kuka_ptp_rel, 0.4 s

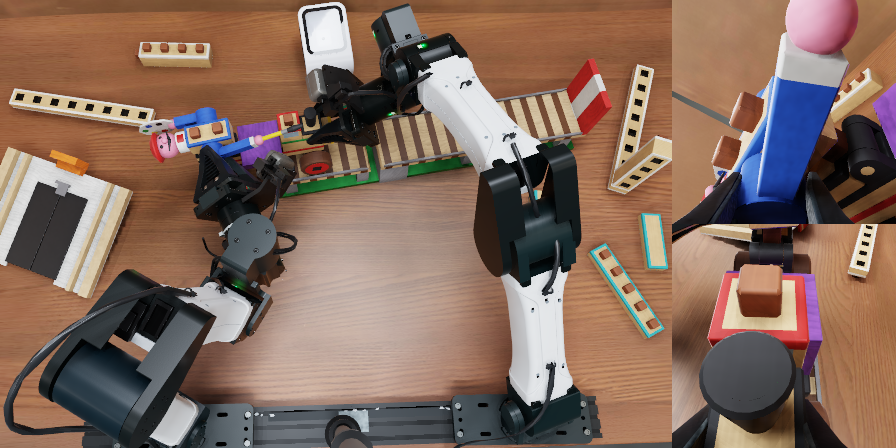R joints 19 134 113 -56 -58 -73, 423 48 148, -13 85 -51, 99 15 0, 31. L joints -30 97 21 72 -53 58, 366 189 179, 92 39 -4, 17 -48 -86, 29. Camera 22 33 910, 31 -2 -95, -3 -100 1

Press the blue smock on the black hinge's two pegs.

R: PTP_REL {A1 0.00, A2 0.16, A3 0.22, A4 -0.03, A5 -0.06, A6 0.15}
R: GRIP(25.0)
L: PTP_REL {A1 -0.16, A2 -0.11, A3 -0.09, A4 0.07, A5 -0.07, A6 -0.11}
L: GRIP(0.0)
